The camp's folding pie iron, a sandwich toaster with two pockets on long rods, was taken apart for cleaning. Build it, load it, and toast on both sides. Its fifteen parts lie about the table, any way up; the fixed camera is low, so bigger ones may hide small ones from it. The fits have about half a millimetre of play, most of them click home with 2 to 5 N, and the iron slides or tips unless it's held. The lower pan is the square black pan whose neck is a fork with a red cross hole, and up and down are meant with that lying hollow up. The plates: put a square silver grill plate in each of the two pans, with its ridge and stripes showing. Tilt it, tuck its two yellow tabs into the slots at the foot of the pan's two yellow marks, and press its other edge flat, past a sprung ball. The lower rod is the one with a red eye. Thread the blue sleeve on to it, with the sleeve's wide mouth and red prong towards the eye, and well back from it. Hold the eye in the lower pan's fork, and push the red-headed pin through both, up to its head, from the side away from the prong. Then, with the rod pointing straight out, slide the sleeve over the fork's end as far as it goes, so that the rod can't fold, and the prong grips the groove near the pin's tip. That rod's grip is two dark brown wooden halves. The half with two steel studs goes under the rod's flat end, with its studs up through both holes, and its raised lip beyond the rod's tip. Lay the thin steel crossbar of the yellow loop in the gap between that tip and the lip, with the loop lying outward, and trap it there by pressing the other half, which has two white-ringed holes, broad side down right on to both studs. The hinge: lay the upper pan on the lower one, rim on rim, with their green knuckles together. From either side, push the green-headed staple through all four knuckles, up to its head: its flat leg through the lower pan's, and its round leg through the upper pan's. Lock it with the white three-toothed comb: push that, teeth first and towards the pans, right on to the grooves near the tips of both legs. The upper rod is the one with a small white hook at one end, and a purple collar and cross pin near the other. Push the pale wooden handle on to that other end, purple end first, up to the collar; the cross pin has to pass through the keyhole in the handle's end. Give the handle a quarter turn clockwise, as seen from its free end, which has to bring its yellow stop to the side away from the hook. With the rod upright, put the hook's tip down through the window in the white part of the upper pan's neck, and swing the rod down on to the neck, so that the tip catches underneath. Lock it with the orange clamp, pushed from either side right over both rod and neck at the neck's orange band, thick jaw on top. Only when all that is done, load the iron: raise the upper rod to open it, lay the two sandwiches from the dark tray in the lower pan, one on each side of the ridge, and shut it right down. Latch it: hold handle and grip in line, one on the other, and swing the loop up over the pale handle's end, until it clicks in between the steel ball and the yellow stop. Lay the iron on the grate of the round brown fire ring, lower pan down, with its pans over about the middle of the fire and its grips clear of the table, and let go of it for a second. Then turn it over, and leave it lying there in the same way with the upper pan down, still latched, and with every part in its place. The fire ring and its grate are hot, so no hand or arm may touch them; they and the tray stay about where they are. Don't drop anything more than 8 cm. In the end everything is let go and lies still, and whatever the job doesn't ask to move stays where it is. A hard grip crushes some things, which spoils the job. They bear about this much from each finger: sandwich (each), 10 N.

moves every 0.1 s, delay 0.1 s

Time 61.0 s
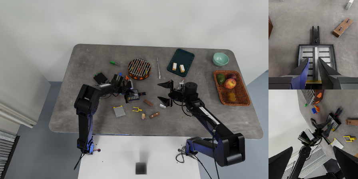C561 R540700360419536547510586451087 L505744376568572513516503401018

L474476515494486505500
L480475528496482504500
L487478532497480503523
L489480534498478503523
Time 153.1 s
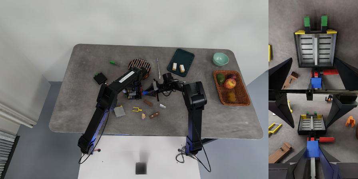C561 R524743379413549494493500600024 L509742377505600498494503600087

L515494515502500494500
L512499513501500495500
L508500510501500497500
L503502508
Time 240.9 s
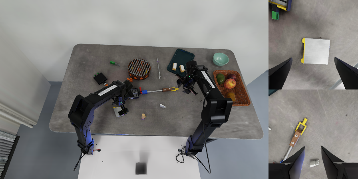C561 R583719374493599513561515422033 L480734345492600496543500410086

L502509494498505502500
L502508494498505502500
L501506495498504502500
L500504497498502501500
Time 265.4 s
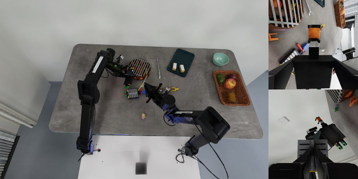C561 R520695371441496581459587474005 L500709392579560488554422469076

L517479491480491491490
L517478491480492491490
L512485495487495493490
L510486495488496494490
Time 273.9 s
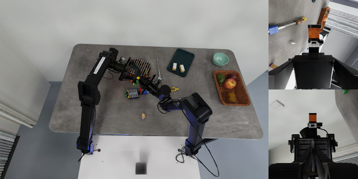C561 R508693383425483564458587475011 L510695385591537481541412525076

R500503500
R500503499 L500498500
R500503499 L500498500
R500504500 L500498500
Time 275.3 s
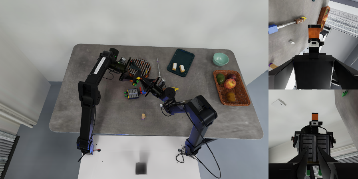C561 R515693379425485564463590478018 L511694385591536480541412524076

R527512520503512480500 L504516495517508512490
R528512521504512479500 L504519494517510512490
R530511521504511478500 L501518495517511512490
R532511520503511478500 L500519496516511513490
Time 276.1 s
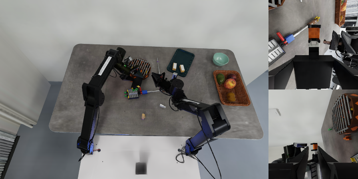C561 R534696390438511577507599491018 L512702381574565480561424479076

R537510507501508476500 L495517495514514513490
R538511505500507476500 L495516496514514513490
R527509503500505484500 L494517496514515513490
R515507502499504491500 L493519497513515513490
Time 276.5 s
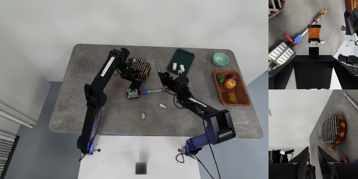C561 R544698391446525581531595492018 L511706379561577482565438456076

R508505502499503496500 L492522498513516513490
R507503503499503498500 L491525499512516513490
R507501503500503498500 L491527500512516513490
R507502503500503498500 L491526501512517512490
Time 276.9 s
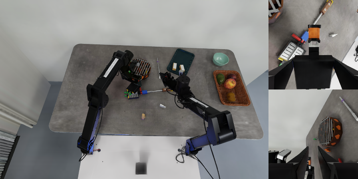C561 R546699391448527581535593491018 L509712378546587483562455436076

R506502502500503499500 L491524501512517512490
R504501501 L491521501512517512490
R502501501 L490520501512518512490
L490518501512518512490
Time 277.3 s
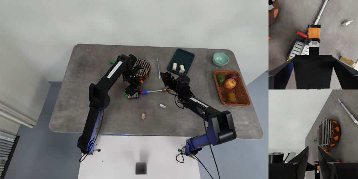C561 R547699391450528582536593490018 L507721377532594486551471419076

L488517502511518513490
L488517502510518513490
L488517502509518513490
L489516502509517513490
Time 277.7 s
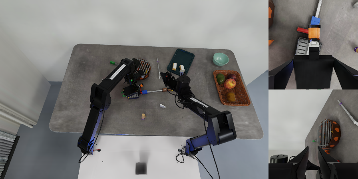C561 R548699392450528582536593490018 L504728377517598491535486407076

L491511503507512509490
L493509503505509507490
L493507503504506506490
L493508502504506506490
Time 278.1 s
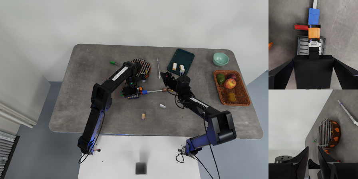C561 R548699392450528582536593490018 L502732377508600495522494403076

L494508501503505506490
L494507502503505505490
L494508502503505505490
L493507501503504505490
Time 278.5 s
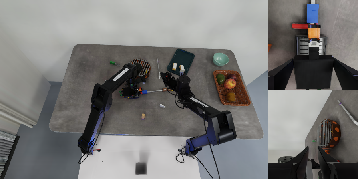C561 R548699392450528582536593490018 L502735377505600497517496401076

L495503502503503504490
L496500502502502504490
L496499502502501503490
L495499502502500503490
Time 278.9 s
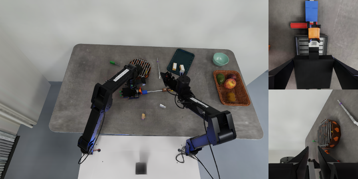C561 R548699392450528582536593490018 L501736377503600498514498401076

L495501501501500503490
L496499501
L498499500
hold
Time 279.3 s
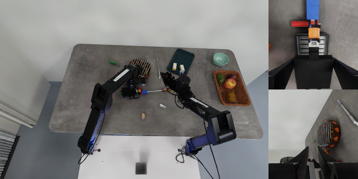C561 R548699392450528582536593490018 L500737377501600499514499401076

hold
hold
L507501501
L513501502
L518504503
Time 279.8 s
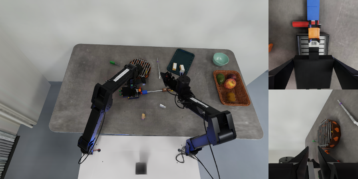C561 R548699392450528582536593490018 L502735378501600500513500401076

L517508501
L514508501499500501490
L513506501
L510506501
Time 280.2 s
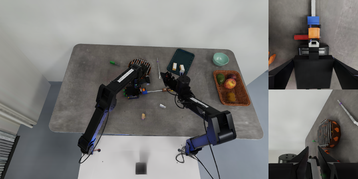C561 R548699392450528582536593490018 L509736379502600501512501401076

L504509500
L500512499
L499513500
L499512501
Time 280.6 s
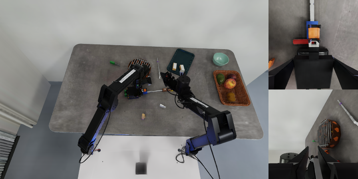C561 R548699392450528582536593490018 L510737379501600500511500401076

L500510501
L500509501
L500509501
L499509501
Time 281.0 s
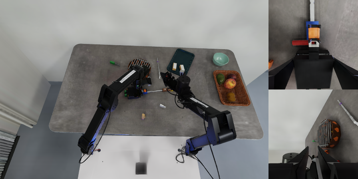C561 R548699392450528582536593490018 L510739379501600501511500401076

L499509501
L499508501
L499507500
L499507500
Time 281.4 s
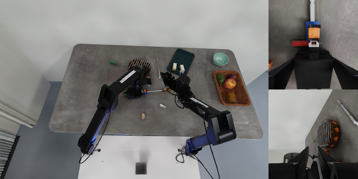C561 R548699392450528582536593490018 L510740379501600501511500401076

L499506500
L499504501
L499503501
hold
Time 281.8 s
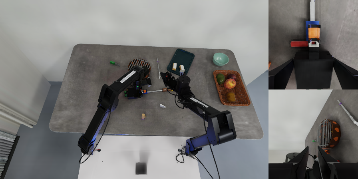C561 R548699392450528582536593490018 L510741379501600500512500401076

hold
hold
L500500500500500500514
L500500500500500500512
L500500500500500500511
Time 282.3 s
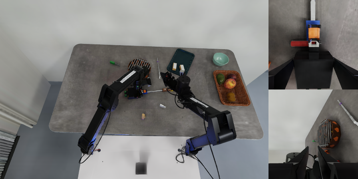C561 R548699392450528582536593490018 L510741379501600500512500401080

hold
hold
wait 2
L500492500
L500484501
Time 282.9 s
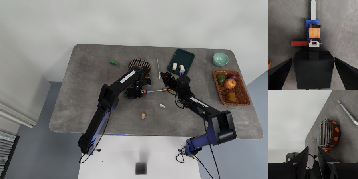C561 R548699392450528582536593490018 L510741379501600500512500401086

L499480503499499498500
L498480504499498497500
L498480511499496494500
L499479517500494490500
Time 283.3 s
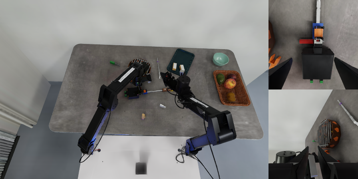C561 R548699392450528582536593490018 L510733382505600502514501401086

L498479525500493486500
L496477530501492483500
L494480531502493483473
L494482531502493483473
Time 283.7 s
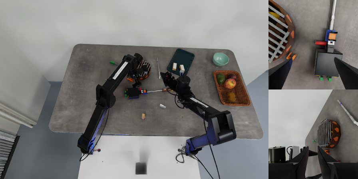C561 R548699392450528582536593490018 L509725393522597506524500403081

L498488523502496487483
L496493523502496487500
L494494528503496485500
L494494526503496487500
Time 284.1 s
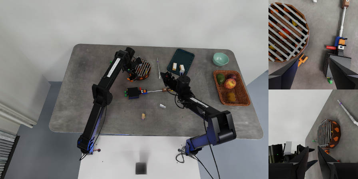C561 R548699392450528582536593490018 L506721403537592511531498405060

L489496529504496487500
L489499529504496486500
L490498528504497487500
L485494530505497487500
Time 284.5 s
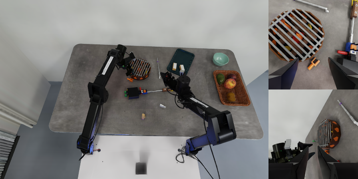C561 R548699392450528582536593490018 L501720414550585517537497407060

L484495529506497486500
L483499528505497486500
L479496529507497487500
L478492528508498487500
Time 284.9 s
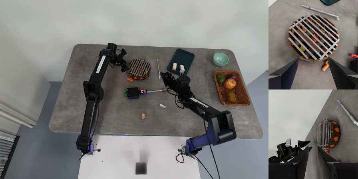C561 R548699392450528582536593490018 L493720424562575525542496409060

L477497526507499487500
L474500524507499488500
L473503523507499488500
L473504522508499489500
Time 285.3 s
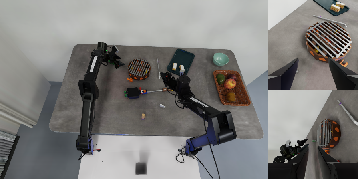C561 R548699392450528582536593490018 L482719434571562533545497411060

L473509519507499490500
L472514516507500491500
L472516515506500491500
L473519513506500492500
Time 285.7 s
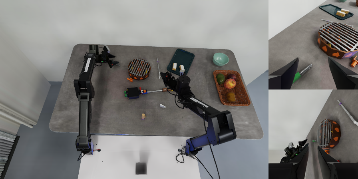C561 R548699392450528582536593490018 L471724441577551540547498412060

L475520510506500493500
L479519508506501494500
L486513506504501496500
L491512504503501497500
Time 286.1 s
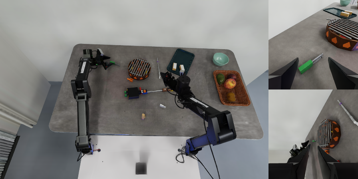C561 R548699392450528582536593490018 L461732444580542543548499412060

L494510504504501497500
L495511504504501497500
L494512502502501498500
L496510501501501498500
